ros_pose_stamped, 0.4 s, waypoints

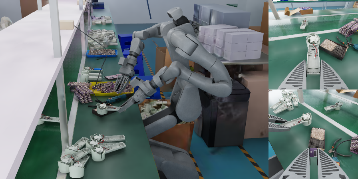R 169 -124 121, 42 44 -79, 74 -68 1, 24. L 165 81 83, 73 -19 -66, -24 -97 1, 46. Base. Camera 256 1779 822, -9 -93 -34, -100 10 0
right_pose: {position: {x: 0.1695, y: -0.1245, z: 0.1210}, orientation: {x: -0.867, y: -0.383, z: -0.295, w: 0.125}}
right_gripper: {position: 0.0236}
left_pose: {position: {x: 0.1650, y: 0.0810, z: 0.0834}, orientation: {x: 0.903, y: -0.110, z: 0.411, w: 0.055}}
left_gripper: {position: 0.0463}
base: {forward: 0.0000, left: 0.0000, turn_left: 0.000}

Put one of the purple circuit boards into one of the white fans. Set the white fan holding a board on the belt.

right_pose: {position: {x: 0.1647, y: -0.0929, z: 0.1135}, orientation: {x: -0.853, y: -0.428, z: -0.265, w: 0.140}}
right_gripper: {position: 0.0000}
left_pose: {position: {x: 0.1665, y: 0.0429, z: 0.0867}, orientation: {x: 0.890, y: -0.178, z: 0.411, w: 0.085}}
left_gripper: {position: 0.0006}
